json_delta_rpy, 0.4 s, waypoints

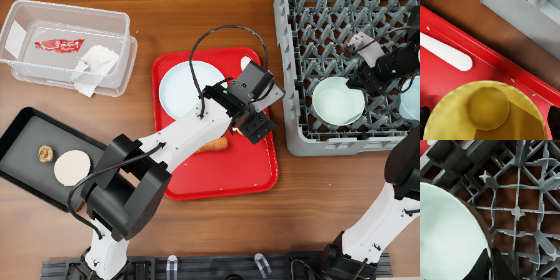R 405 -316 145, 12 37 -92, 72 -67 -17, 4. L 357 -89 82, 26 -36 -89, -81 -59 0, 92. Camera 43 32 891, 30 -2 -95, -3 -100 1

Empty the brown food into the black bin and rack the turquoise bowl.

{"right": {"position": {"x": -0.8, "y": 2.1, "z": -3.4}, "rotation": {"roll": -0.8, "pitch": 0.1, "yaw": 0.8}, "grip": 0.00}, "left": {"position": {"x": -1.7, "y": 3.7, "z": -5.8}, "rotation": {"roll": 0.7, "pitch": 0.4, "yaw": 0.7}, "grip": 1.00}}
